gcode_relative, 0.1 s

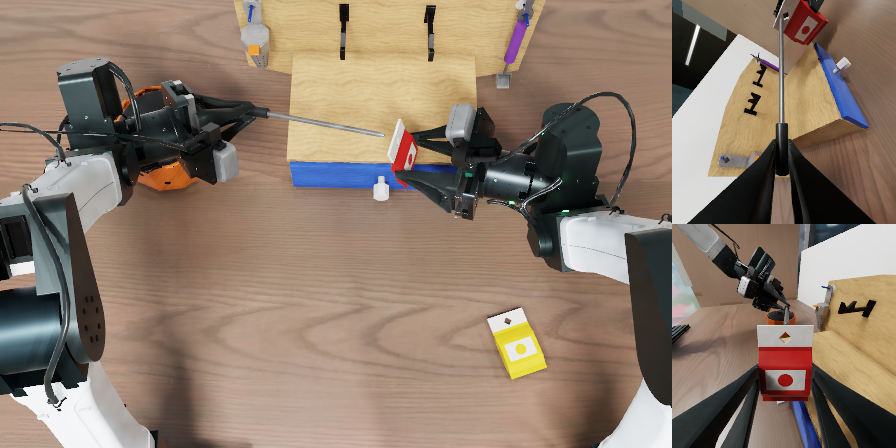R 382 -38 149, 29 95 -15, 96 -29 -1, 48. L 443 162 150, 42 -87 -25, -53 -2 -85, 13. Camera 11 34 915, 35 2 -94, 1 -100 -2

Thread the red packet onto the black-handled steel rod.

T1 G91 G1 X-0.4 Y2.1 Z0.9 A0.0 B0.0 C0.0 S3.0
T2 G91 G1 X0.0 Y0.0 Z0.0 A0.0 B0.0 C0.0 S0.0
